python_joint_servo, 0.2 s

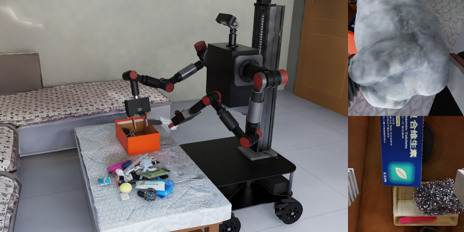R joints 155 -95 -98 -47 21 112 -87, 485 -157 124, -6 25 -97, 97 22 0, 70. L joints -86 -102 153 -124 7 82 4, 327 -21 157, 36 -67 -65, -88 -47 0, 57. Camera 943 1677 869, -32 -88 -34, -94 34 0
right.servo_j([2.704, -1.652, -1.702, -0.823, 0.373, 1.958, -1.525])
right.gripper.move(0.070)
left.servo_j([-1.509, -1.772, 2.677, -2.159, 0.115, 1.438, 0.071])
left.gripper.move(0.057)

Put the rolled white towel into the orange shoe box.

right.servo_j([2.699, -1.651, -1.705, -0.823, 0.373, 1.958, -1.530])
left.servo_j([-1.513, -1.773, 2.677, -2.157, 0.109, 1.434, 0.073])
left.gripper.move(0.045)
